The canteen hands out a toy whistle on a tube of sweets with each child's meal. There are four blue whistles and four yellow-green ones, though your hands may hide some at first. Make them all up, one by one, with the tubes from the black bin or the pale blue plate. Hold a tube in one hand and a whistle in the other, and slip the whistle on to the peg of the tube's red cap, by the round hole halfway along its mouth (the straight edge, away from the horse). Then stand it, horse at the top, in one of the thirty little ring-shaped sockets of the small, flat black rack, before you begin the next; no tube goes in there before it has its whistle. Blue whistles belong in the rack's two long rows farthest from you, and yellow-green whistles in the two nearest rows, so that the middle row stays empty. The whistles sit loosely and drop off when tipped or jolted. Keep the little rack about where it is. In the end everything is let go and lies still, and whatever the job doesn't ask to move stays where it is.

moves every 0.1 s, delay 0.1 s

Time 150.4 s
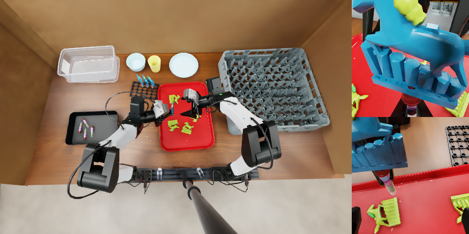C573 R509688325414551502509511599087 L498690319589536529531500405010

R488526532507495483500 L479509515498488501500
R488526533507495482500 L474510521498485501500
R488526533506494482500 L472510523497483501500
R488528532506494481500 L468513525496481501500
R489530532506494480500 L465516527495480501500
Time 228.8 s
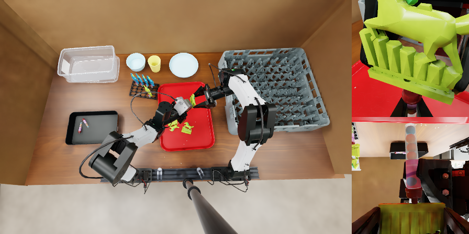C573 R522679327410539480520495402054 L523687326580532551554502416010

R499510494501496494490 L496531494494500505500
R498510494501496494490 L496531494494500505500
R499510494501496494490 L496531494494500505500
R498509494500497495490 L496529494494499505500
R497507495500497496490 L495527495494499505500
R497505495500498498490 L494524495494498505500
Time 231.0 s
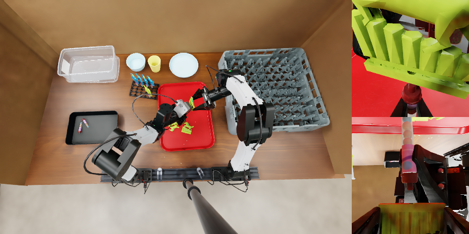C573 R522682325413544476523493403054 L522694325578537550554500416010

R501498502
R500498502
R500498501
R500498502
R500498501
R500498501
R500498501
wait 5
R500500500494503498490 L501499494500502500500
R500499500486507496490 L502499488500505500500
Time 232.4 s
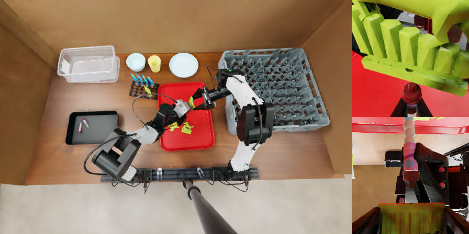C573 R522682325413544477523494403054 L522694325578537550554500416010

R501500500487507496490 L502498489500504500500
R501500500485508496490 L504493487501506499500
R500500500485508496490 L505489487503506498500
R500500500484508495490 L506486485503507498500
R500500500488506496490 L506484488504506497500
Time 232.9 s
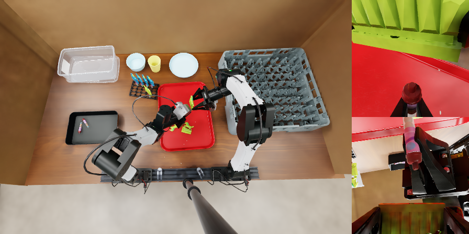C573 R522682325413544477515479403054 L521697322578540547552498415010

R500500500485508496490 L506484492504505497500
R501501499481510495490 L505486494504504497500
R501501499477512493490 L505483497505504497500
R500501499475512493490 L504481499504504498500
R500501499481509495490 L504478501505504498500
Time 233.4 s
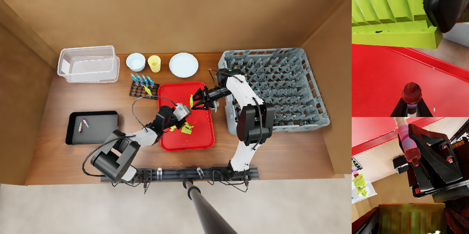C573 R522682326413544477503458409054 L521697320580541545550497413010

R500501499488506496490 L504474504506503497500
R501501500494503498490 L506472506507503496500
R501501500496502499490 L506472506507503496500
L506473506507502496500
L506473507507502495500
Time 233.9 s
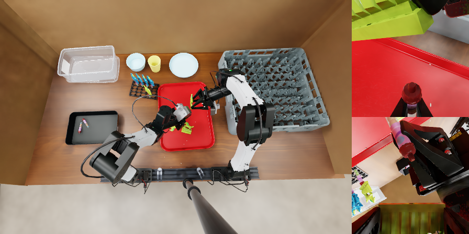C573 R522682325413544477496448415054 L521698319580543542548496413010

L506474507507502495500
L506474507507502495500
L504478506506501496500
L502485504504501498500
L501494502
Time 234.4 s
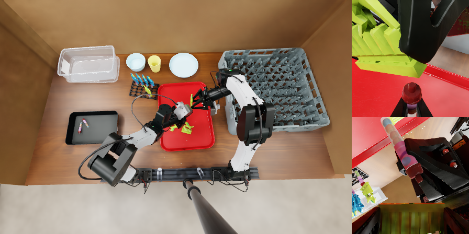C573 R522682325413544477495446416054 L522692320582538543547499412010

hold
hold
hold
hold
hold
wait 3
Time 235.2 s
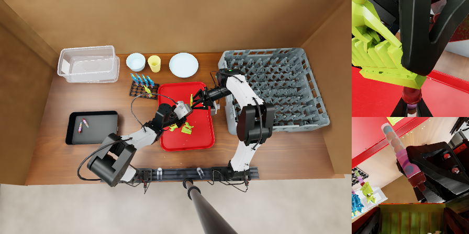C573 R522682325413544477495446416054 L523691320582537543547500412010

hold
L496499502500497500500
L493497504500494500500
L493496506500493500500
L494497507499493500500
L495500507498493500500
L496500508498494500500
L498499510499494500500
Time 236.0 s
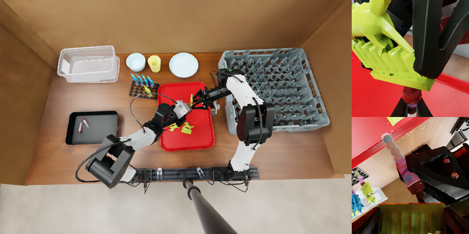C573 R522682325413544477495446416054 L522690321581537546549501413010

L498499510499494499500
L498501510499494500500
L498501510499494500500
L498501511499494500500
R499502499 L498501511499494499500
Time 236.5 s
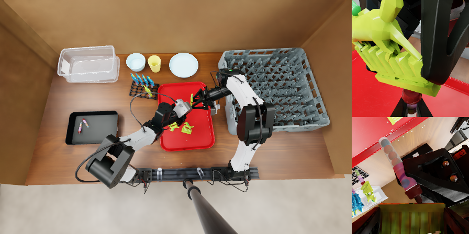C573 R522681326413544477495446416054 L522689323580537547551501414010

R499502499506497501490 L499501510499494499500
R500502499512494502490 L499501510499494499500
R500502498517491503490 L499500509499495500500
R500502498520489504490 L499499509499495500500
R500502498521489504490 L500498507500496499500
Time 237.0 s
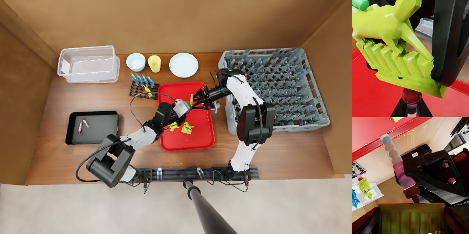C573 R522681326413543477500454411054 L521689324579537549553500415010

R500502498522488504490 L500497505
R500503498522488504490 L501497504
R500503498523488504490 L501497503
R500503498523488504490 L501497502
R500503498523488504490 L502496502500500499500
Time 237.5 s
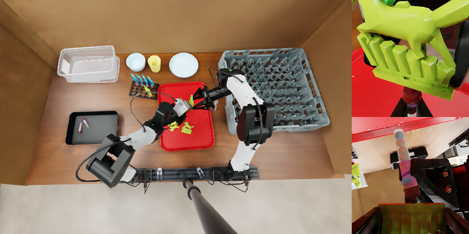C573 R522681326412543478514477404054 L521689324578538550554500416010

R501504498517491502490 L502497501
R501504498511493501490 L502497501
R501504498507496499490 L501498501
R501504498505497499490 L501498501
R501504499503498498490 L501498500
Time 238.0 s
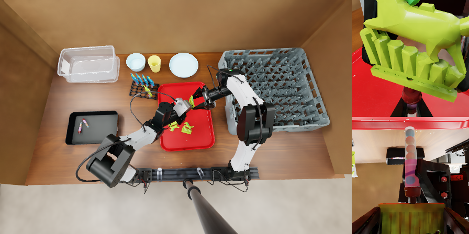C573 R521681326412542477521492403054 L521689325577538551555500417010

R501504499503498498490 L501498500
R501504499502498498490 L501498500
R501504498 L501498500
R501503499 L501498500
R501503499 L501498500
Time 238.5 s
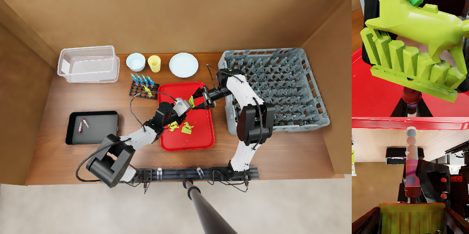C573 R521681326412542477522494403054 L521689325577538551555500417010

R501503499 L501498500
R500502499
hold
L500502499
hold
hold
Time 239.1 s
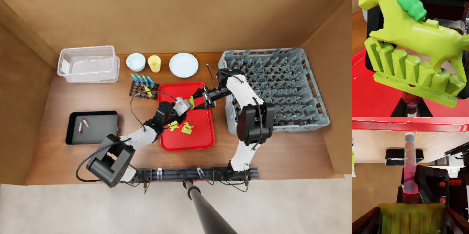C573 R522681326413543477523495403054 L521688325578537551555500417010

hold
hold
R501501500500500500515
R501500500500500500515
R500500500500500500511
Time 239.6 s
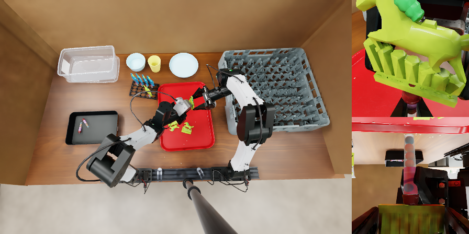C573 R522682325414546477524494403062 L521688325578537551555500416010

R497495501500501504500 L499504498
R496494501499501505500 L498505497
R496493502499502505500 L498504498
R504492502499501504500 L498504498
R512492501499499503500 L498504498
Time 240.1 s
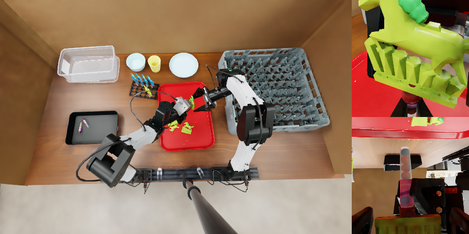C573 R523683325415546476524493403067 L522688326578536551555500416010

R521494510505499502500 L498504498
R526496523513500502500 L497503500
R532494528515503501500 L494503501
R536492527513505500500 L491503500
R533492523510505499500 L491502499
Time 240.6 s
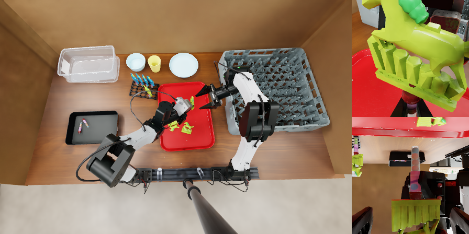C573 R531681329412544481520498402067 L522688325579536550554499416010

R534490520507508498500 L486502497500498501500
R536487519503511498500 L482501497
R530487515502511498500 L484500497501499501500
R528483512499513499500 L480500497501496500500
R526480509497514499500 L475501497501493500500
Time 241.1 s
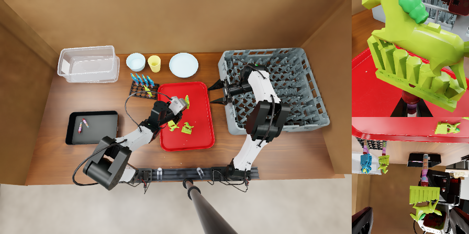C573 R545679336411545494507501400067 L515688327576537554558499419010

R524476506496515500500 L465502500501489500500
R521472503496515501500 L459500505501486500500
R511474500498511501500 L470500504501489500500
R505480499499507501500 L470500505500489499500
R501486499500504501500 L466503505500488499500
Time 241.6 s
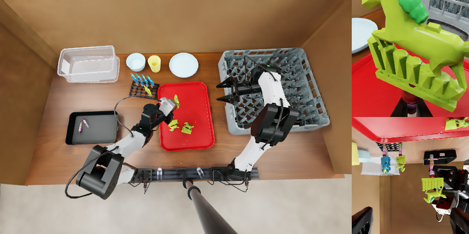C573 R553675338411545505491495401067 L502688328567537564569501427010

R501488499 L471502504500490499500
R501488498 L470503506500490499500
R501488498 L466504507500489499500
R501489499 L473504505500492499500
R501493500 L473504505500492499500
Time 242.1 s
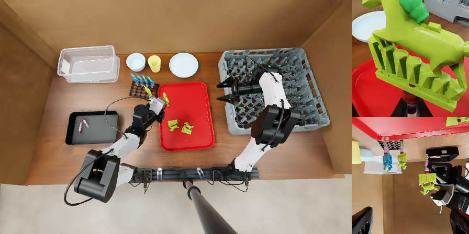C573 R553673337411544507489494401067 L489690332557537573579501438010

R501497500 L469505508500491499500
L475505505500493499500
L475509506500493499500
L473513508499492499500
L478515505497494499500
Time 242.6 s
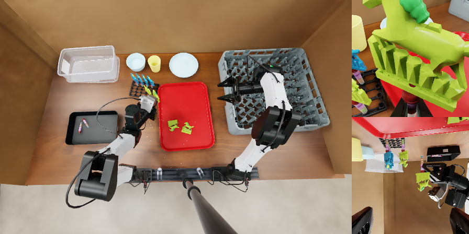C573 R553672337411544508488495401067 L476689336547534582586502450010

L478519506496494499500
L475520510498493499500
L481519508497495499500
L482522510497499499500
L482519514
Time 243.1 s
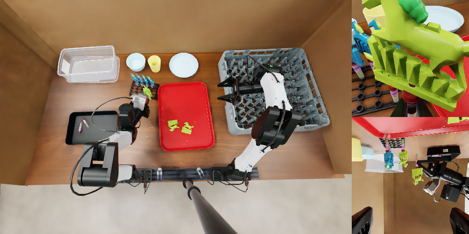C573 R553672337411544508488495401067 L465695341537536586592501460010

L486516514
L493511515501504500500
L497508516502505500500
L497510516502504500500
L498509514502504500500
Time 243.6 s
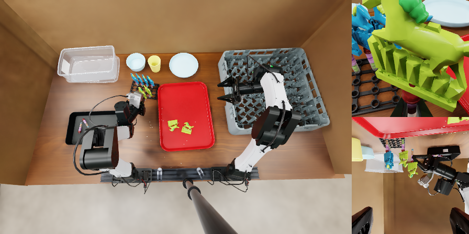C573 R553672337411544508488495401067 L458702347536537586592499462010

L500507511501504500500
L501506510501503501500
L502505509502503501500
L502506509502503500500
L502507508501503500500
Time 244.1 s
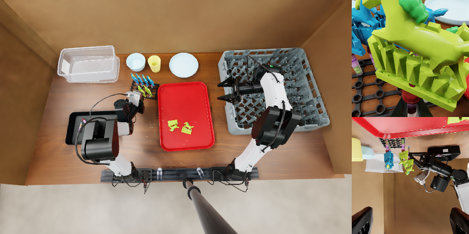C573 R553672337411544508488495401067 L457705350536537585592499461010

L502507508
L502504507501503500500
L502502505501503500500
L503501504502503500500
L503501503502503501500
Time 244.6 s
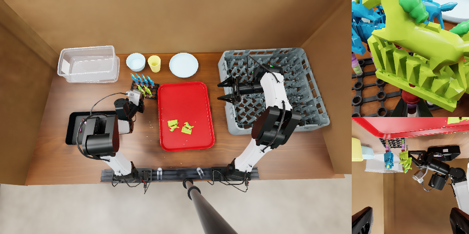C573 R553672337411544508488495401067 L456707352537537585592499461010

L504502502
L503501502
L503500502
L502500501
hold
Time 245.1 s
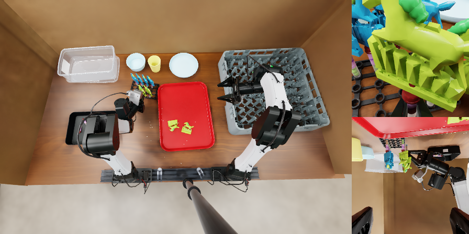C573 R553672337411544508488495401067 L457707352538537585591500459010

hold
hold
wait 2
L500501505
L499503510
L499505510
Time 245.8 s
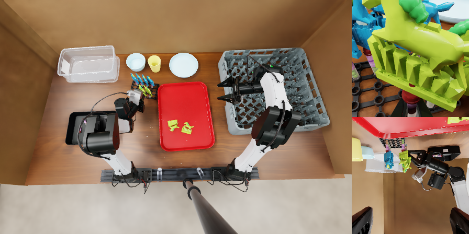C573 R553672337411544508488495401067 L457707353539536585591500458010

L499506507
L500506503
L500505502
L500504501
L500504500
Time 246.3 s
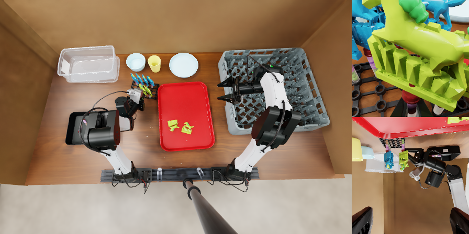C573 R553672337411544508488495401067 L457709356539536585591500458010

L500504500
L500505501
L500505501
L500505501
L500504501
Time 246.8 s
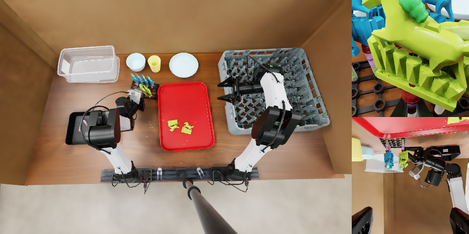C573 R553672337411544508488495401067 L457711356539536585591500458010

L500503501
L500504500
L500504500
L500503500
L500503499
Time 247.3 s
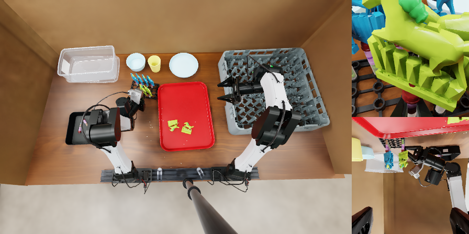C573 R553672337411544508488495401067 L457712357539535585591501458010

L500503499
L500503499
L500503499
L500503499
L500503499
L500503499
L500503499
L500503499
L500502499
L500502499
L500502499
R499502499501496497500 L500502499499499500514
R498503497503492495500 L499502499499499500514
R494509495506487492500 L496500493500499500509
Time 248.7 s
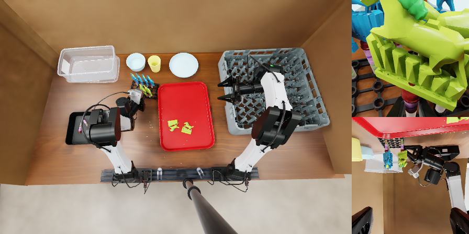C573 R553671337411544508489494401067 L457712357539535585591501458014

R491517492507483489500 L493496486
R485524488507480488500 L488492475
R482528485507478487500 L482484469
R482530483507479487500 L478473470502499500505
R482530481506480488500 L478469470500499500505
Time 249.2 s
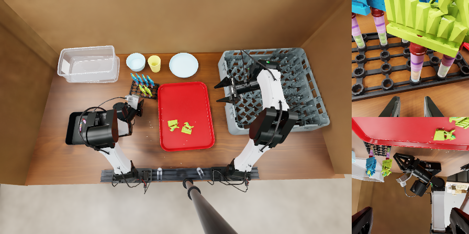C573 R550672334416555498506506400067 L452716349536540584592498462023

R485527481504484490500 L483472476500499500500
R483525477504483489500 L482473480497496501500
R481524474506481488500 L481477479492493501500
R476525469507479487500 L474474480490490502500
R475527467507479486500 L467470484491487503500
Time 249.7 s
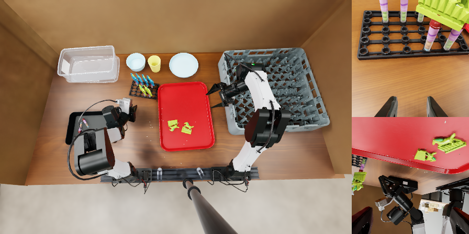C573 R542681328428568484532512406067 L443711336530554579595489471027

R476529466507479486500 L461468490491486504500
R478530466507480485500 L458465495492485505500
R479531466507480485500 L456466496492485506500
R480531467507480485500 L455468495491486506500
R481530468506480485500 L454469494490486505500
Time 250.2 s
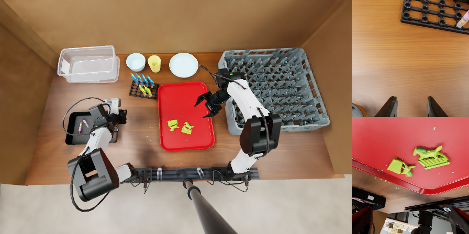C573 R531690317445580477558516420067 L429706328517574565598484493027

R483530469506480484500 L453470495489486505500
R485530470507481484500 L453472496489487505500
R486530472508481484500 L453477495487487504500
R489528474508481484500 L453482493485487503500
R492527476508481484500 L453484494485488503500
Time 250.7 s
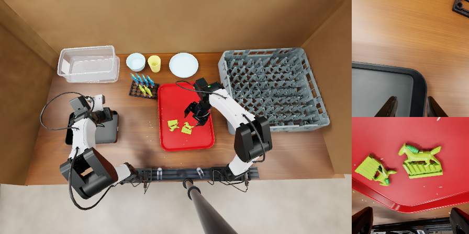C573 R521699308466590474579513440067 L413698323506588547597484516027

R496526480509481483500 L453485495485488502500
R498526483509481483500 L454487494484488502500
R501526486508482484500 L455489495483488501500
R504527489507483485500 L455491495483487501500
R508524491504488487500 L457494495483487501500
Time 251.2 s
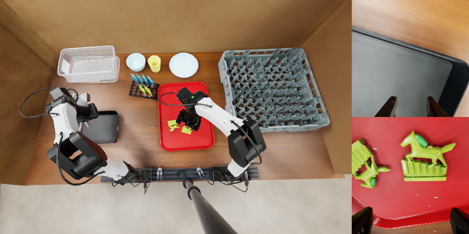C573 R515704303483596480591507460067 L399696319505597523594488532027

R509522492501493490500 L458496495483487500500
R510520493499496492500 L461499495482487499500
R508519492498497493500 L462502496482487499500
R507518491497497494500 L463509496483488500500
R507518491497497494500 L465513497486490500500
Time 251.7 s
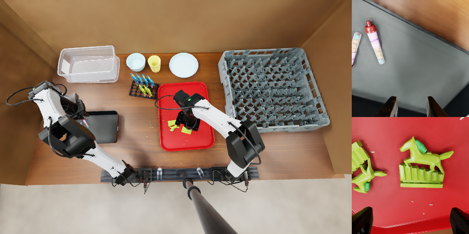C573 R515706303491598484595503468067 L384697317511599493587494548027

R505515492498497495500 L471513496489491501500
R503508496499498497500 L479513497494494502500
R501503499 L486510498498496503500
L490508499500497503500
L491508499500497503500
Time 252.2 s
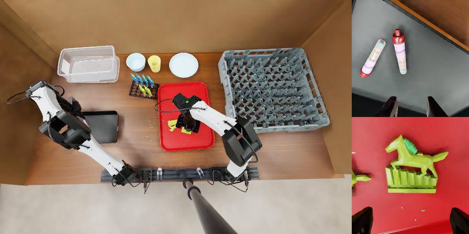C573 R517710300496598482595498470067 L376704316514597481584498554027

L493510498500497502500
L495512496
L496512495
L497512495
L497511495
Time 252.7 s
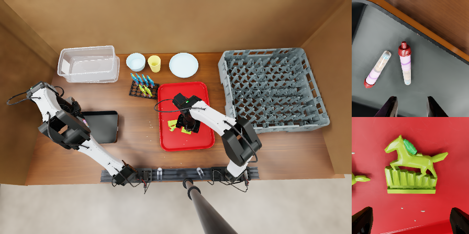C573 R517710300496598481596498470067 L374707317513598483584499555027

L498509495
L498506495
L498505496
L498504496
L498504496
L498504496
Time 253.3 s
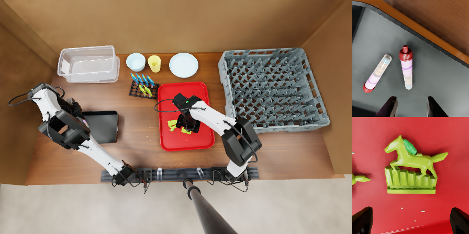C573 R517710300496598481596498470067 L374708317513598483583499555027

L499503497
L500502498
hold
hold
hold
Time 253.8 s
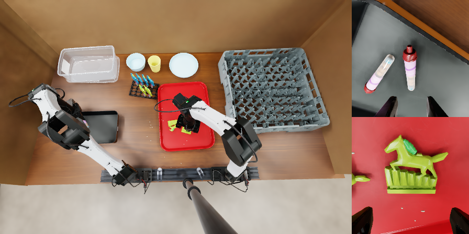C573 R517710300496598481596498470067 L374709316513597482583500556027

hold
R500509498 L501507499
R501517497499501500500 L501514497500498500500
R503518494 L502512496
R505516493497501498500 L501507497
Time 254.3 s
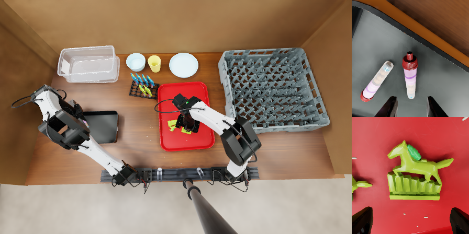C573 R517713301496598482596499470067 L374713315513597482582500557027

R503513496 L500504500
R502513497 L500506500
R503513496 L500507500
R503509496 L501506500
R503508496 L501505500
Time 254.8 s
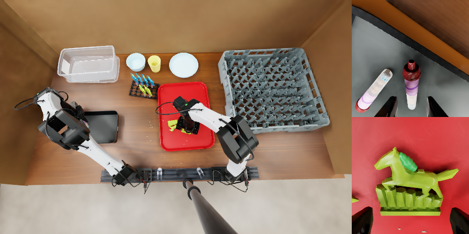C573 R517718300497598481596498470067 L374716315513598482581500558027

R502509497 L500506500
R502509497 L501506500
R502508497 L501507499
R502506498 L501507499
R502505498 L500505500
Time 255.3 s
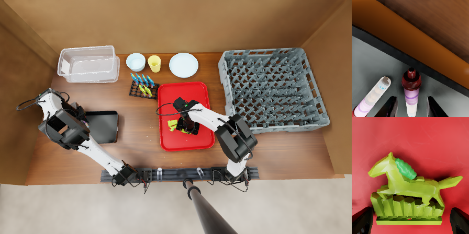C573 R518720300497598481596498470067 L374718315513598482581500558027

R502505498 L501503500
R502505498
R502505498
R502504498
R502504497
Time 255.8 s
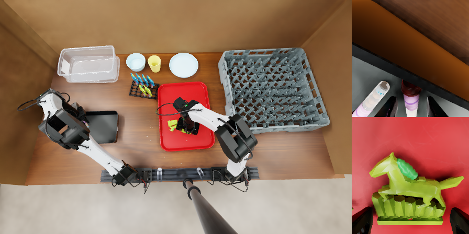C573 R517720300496598481596498470067 L374719315513597482581500558027

R502504497
R502504497
R502504497
R502504497
R503504497
R502504497
R502504497
R501503499
R500501500500501500500
R500501500501501500472 L500500500500500500479
R500501500500501500472 L500500500500500500479
R503501498500501499486 L500500500500500500491
R503501498500501499487
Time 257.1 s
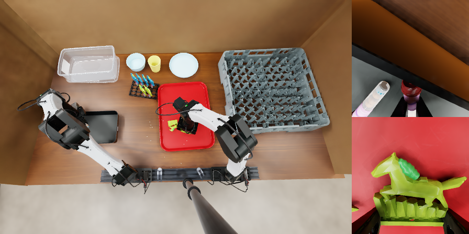C573 R516720300495598482595500470054 L374719315513597482581500558009

R503501498500501498487
R503501498
R503501498
R503501498
R503501498
R503501498
R503501498
R503501498
R503500498
R503501498
R503501498
R503501498
R503501498
R503501498
R503501498
R501492501502501501490 L498491502502500502500
R498483504505501503490 L496481504504500504500
R497475506507501505490 L494472505505500506500
R495466509510501507490 L493463507507500507500
R494464510512499509490 L496457507511503506500
R495467509512497509490 L500453507514507504500
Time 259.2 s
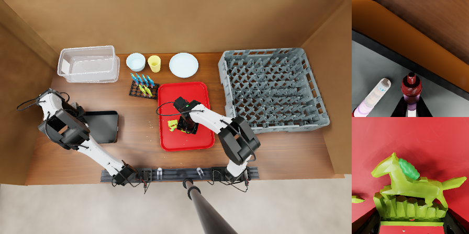C573 R516717301492599486595504470053 L374717315511598483581500558009

R498473506512494510490 L508456504517512501500
R499476505513492511490 L514461504519516498500
R499474505514490513490 L522465503521519496500
R499472506514489513490 L528466505523521495500
R499472507514489514490 L535467505524521495500
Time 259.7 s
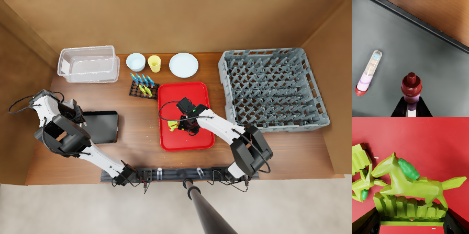C573 R515711303481598499596519479053 L378708314512599498588490547009

R499472508514488514490 L539467506524522495500
R499473507514488514490 L543468505524521495500
R498472507514488513490 L545469506524521495500
R499476504510491510490 L534473507519517497500
R498476504510491510490 L535475508519516497500
